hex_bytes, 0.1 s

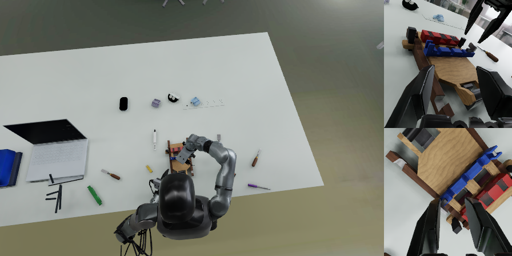R -33 997 247, -22 96 -15, -79 -9 60, 27. L -110 1018 156, 41 7 91, 86 -36 -36, 48. Camera 1083, 0 93 38, 100 0 0

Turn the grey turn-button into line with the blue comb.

7F27EF7F28237B472DA8D800800800800800800646
